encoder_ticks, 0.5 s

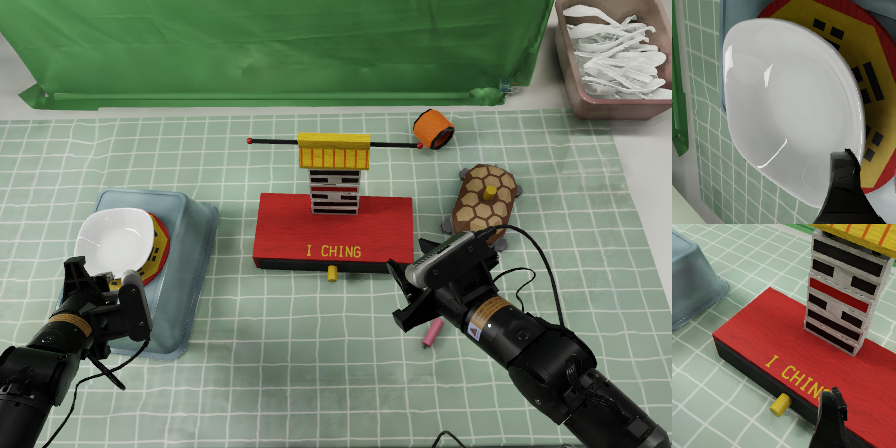R joints 37 55 -41 -2 18 1, 256 -111 256, 70 51 -50, 60 -80 2, 47. L joints -2 48 -27 16 29 66, 247 319 160, 70 9 -71, -70 -10 -71, 23. Camera 6 -30 848, 45 2 -89, 2 -100 -2
2468,2678,1587,2024,2257,2057,47,2021,2591,1738,2227,2373,2799,23

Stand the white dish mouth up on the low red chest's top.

2475,2677,1577,2010,2270,2084,48,2021,2591,1743,2232,2373,2799,24
